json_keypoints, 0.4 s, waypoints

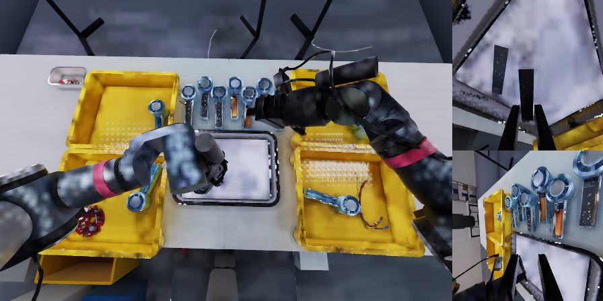R 386 -83 150, 23 67 -70, 3 -73 -69, 28. L 215 32 57, -1 -17 -99, 75 -65 10, 19. Camera 137 -11 622, 28 1 -96, 3 -100 0
{"right": {"points": [358.8, -163.4, 234.7, 385.6, -65.3, 166.7, 387.1, -100.0, 134.0]}, "left": {"points": [216.1, 51.9, 174.9, 229.2, 19.1, 58.5, 200.0, 44.2, 54.6]}}

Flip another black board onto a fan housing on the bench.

{"right": {"points": [291.3, -158.2, 235.4, 312.4, -38.0, 241.3, 312.5, -44.7, 195.3]}, "left": {"points": [250.1, 92.8, 209.0, 259.3, 27.3, 108.4, 239.4, 28.2, 107.9]}}
